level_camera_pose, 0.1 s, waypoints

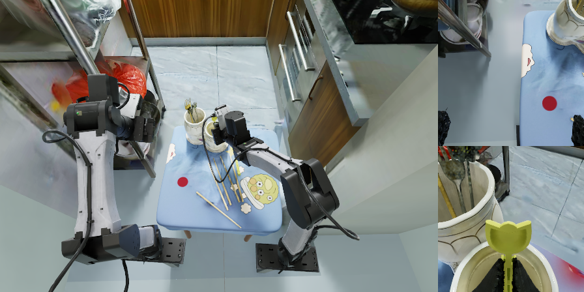R 6 723 541, -43 50 76, 87 0 49, 9. L -233 565 395, 3 87 48, 100 1 -7, 94. Camera 869, 2 85 52, 100 -2 0
R502681385457550576587500549009 L442641349503587548600501493094

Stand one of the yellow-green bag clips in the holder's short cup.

R501685386457547577588500548007
